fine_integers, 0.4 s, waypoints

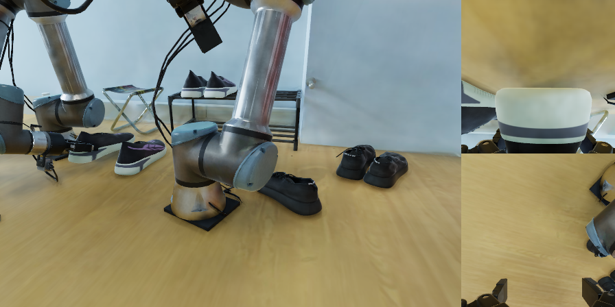R -214 -621 420, 31 -38 -87, 78 62 0, 88. L 0 146 74, 92 13 -37, -15 99 -1, 86. Camera -482 -831 426, 76 53 -38, 57 -82 -1
-21391,-62055,42046,11577,23963,-2988,8753,6,14586,7439,-1458,19415,902,8563

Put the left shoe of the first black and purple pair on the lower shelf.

-21389,-62066,42052,11575,23959,-3010,8760,2646,10121,16722,-81,19970,-1094,4567
